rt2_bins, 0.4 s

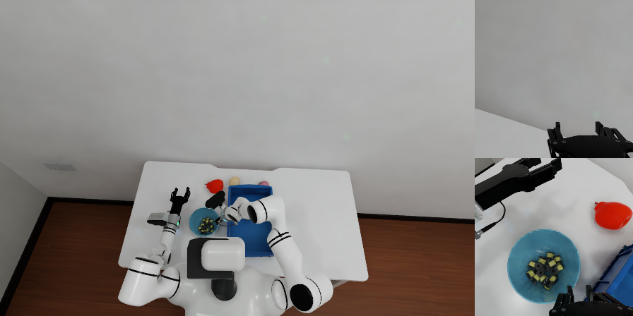R 361 74 113, 22 27 -94, 74 -67 -1, 26. L 473 277 153, 100 -7 -6, -4 -93 36, 62. Camera -112 -36 1417, 53 4 -84, 8 -100 1

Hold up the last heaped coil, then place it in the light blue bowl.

0 134 86 134 123 135 95 147 128 128 128 128 128 128 0
